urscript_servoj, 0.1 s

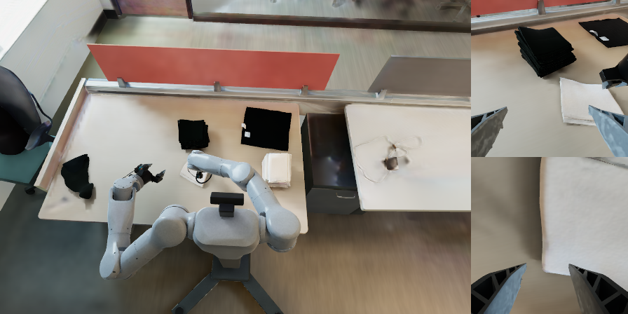R joints -18 -115 -29 -37 -13 -4 62, 437 167 45, 28 -7 -96, 21 98 0, 41. L joints 139 -44 -134 -111 -38 27 -38, 351 405 203, 76 -30 -58, -37 -93 0, 83. Camera -196 -40 1414, 47 3 -88, 6 -100 0
servoj([-0.3087, -2.0056, -0.5126, -0.6463, -0.2305, -0.0731, 1.0784]) # right
rq_move(130) # right
servoj([2.4173, -0.7737, -2.3399, -1.9447, -0.6711, 0.4798, -0.6700]) # left
rq_move(0) # left

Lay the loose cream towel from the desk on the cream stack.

servoj([-0.3421, -2.0066, -0.4827, -0.6186, -0.2614, -0.0841, 1.0815]) # right
rq_move(131) # right
